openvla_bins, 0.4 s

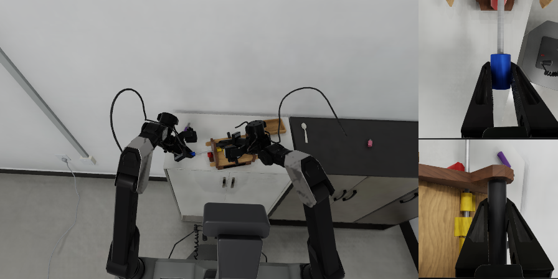R 52 19 968, -80 -5 60, -12 -96 -25, 17. L -77 62 989, 58 37 72, 19 80 -57, 18. Camera 927, 0 -56 -83

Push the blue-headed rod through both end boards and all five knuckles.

128 128 128 128 128 128 0 135 127 129 128 128 128 36
